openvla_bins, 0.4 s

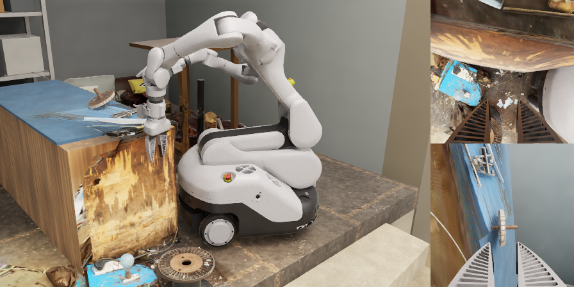R -371 -317 2184, -86 45 -24, -31 -84 -45, 42. L -234 52 1741, -5 89 46, 67 -31 68, 47. Base. Camera 1133, 0 -94 -34

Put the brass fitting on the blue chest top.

128 128 128 128 128 128 91 128 173 135 125 98 127 101 128 128 128
